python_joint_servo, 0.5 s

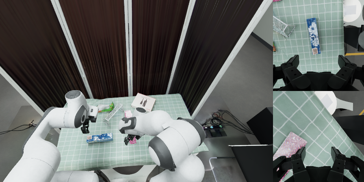R joints 11 4 19 -151 34 142 87, 308 -9 77, -29 25 -92, -70 60 39, 56. L joints -1 -41 0 -154 1 113 45, 325 250 302, 0 1 -100, -100 1 0, 85. Camera -88 -53 1136, 65 -1 -76, 0 -100 1
right.servo_j([0.188, 0.079, 0.339, -2.627, 0.587, 2.480, 1.513])
right.gripper.move(0.056)
left.servo_j([-0.010, -0.724, -0.002, -2.695, 0.010, 1.967, 0.778])
left.gripper.move(0.085)

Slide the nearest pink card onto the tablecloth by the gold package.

right.servo_j([0.191, 0.115, 0.341, -2.626, 0.602, 2.512, 1.500])
